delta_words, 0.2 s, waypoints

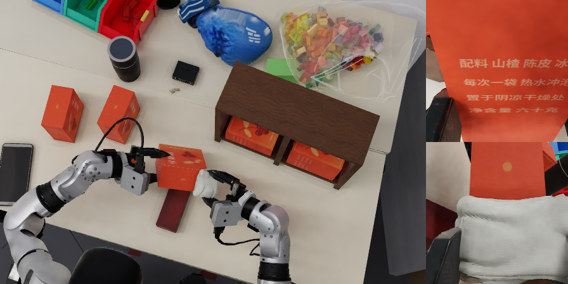R -5 1234 277, -79 32 52, 21 -66 72, 56. L -106 1269 330, 87 47 14, -21 62 -76, 49. Camera 1392, 0 96 29, 100 0 0

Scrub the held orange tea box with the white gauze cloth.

R right 2 up 23 near 19 tipnear 1 ccw 1 tipleft 2 close 40 L left 3 up 5 near 3 tipnear 1 cw 1 tipright 2 close 42
